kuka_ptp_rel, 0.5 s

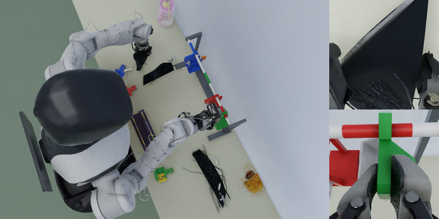R joints -73 -95 66 -116 -105 21 63, 518 -102 283, 91 0 -42, -2 -100 -4, 11. L joints 64 -42 -68 -68 23 39 -72, 371 490 11, 0 0 -100, 70 -71 0, 65. Camera 193 -221 1330, 11 23 -97, 92 -40 1

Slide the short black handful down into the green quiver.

R: PTP_REL {A1 1.59, A2 -0.45, A3 -0.03, A4 -0.90, A5 -0.81, A6 -0.45, A7 2.72}
R: GRIP(0.0)
L: GRIP(63.5)
